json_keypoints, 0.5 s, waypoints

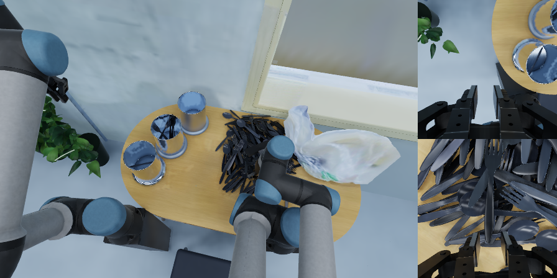R 204 -218 98, 3 4 -100, 46 -89 -3, 26. L 300 439 441, -2 0 -100, -18 -98 0, 20. Camera -109 -30 975, 48 2 -88, 5 -100 1
{"right": {"points": [200.7, -223.3, 217.6, 193.6, -197.8, 98.4, 214.8, -238.2, 97.2]}, "left": {"points": [303.0, 439.4, 561.5, 296.5, 419.9, 441.6, 303.7, 459.0, 441.4]}}

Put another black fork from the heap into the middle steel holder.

{"right": {"points": [196.1, -229.9, 212.8, 190.3, -207.3, 92.9, 209.3, -248.8, 92.9]}, "left": {"points": [303.2, 439.8, 561.4, 296.6, 420.3, 441.5, 303.9, 459.4, 441.3]}}
